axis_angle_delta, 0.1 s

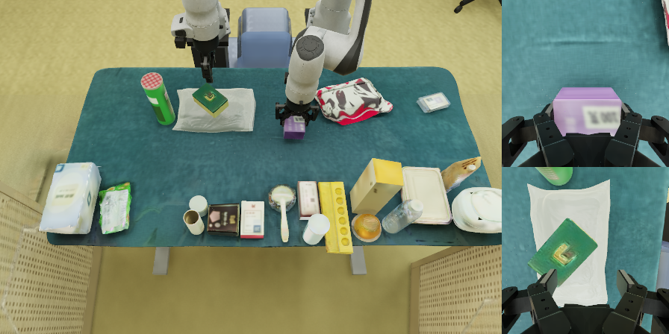R 364 -201 177, 0 0 -100, -100 4 0, 70. L 488 73 61, 0 0 -100, 5 100 0, 63. Camera 1109 -68 957, -45 0 -89, 0 100 0

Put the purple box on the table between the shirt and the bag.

right position: 0.0 0.0 0.0
left position: -1.7 -3.1 0.1; rotation: 0.39 -0.70 -0.59 0.3; gripper: 2.4
